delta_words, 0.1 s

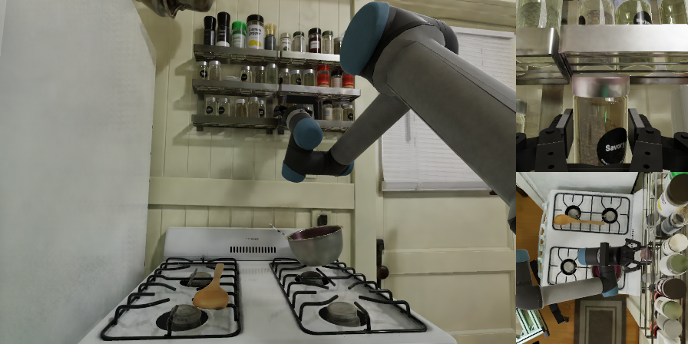R 106 -317 947, -10 -54 83, 99 0 12, 40. Camera 229, 0 -8 100, 100 -2 0

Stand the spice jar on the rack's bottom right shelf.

R left 1 up 7 away 3 tipnear 7 tipright 1 close 40
